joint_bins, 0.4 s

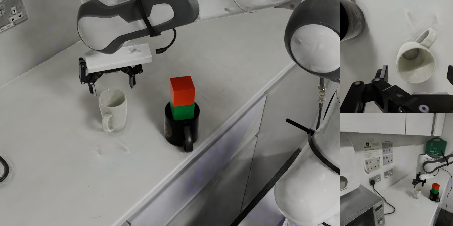R joints -13 -2 20 -122 2 121 37, 529 77 136, -1 2 -100, 49 87 2, 88. Camera -89 538 839, 47 -51 -72, -73 -68 0

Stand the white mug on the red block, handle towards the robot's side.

128 130 128 126 127 131 128 255
